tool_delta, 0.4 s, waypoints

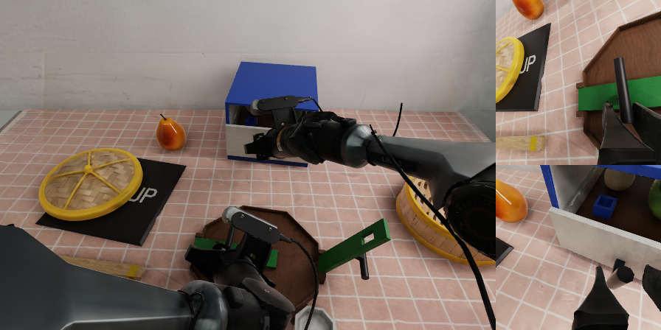R 52 415 526, -22 66 72, 96 1 29, 44. L -36 461 275, -23 65 72, 86 48 -15, 23. Camera 510, 1 67 74, 100 -1 0

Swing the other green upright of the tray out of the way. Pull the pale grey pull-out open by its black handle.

R497500507500500499481 L508454495494500495495
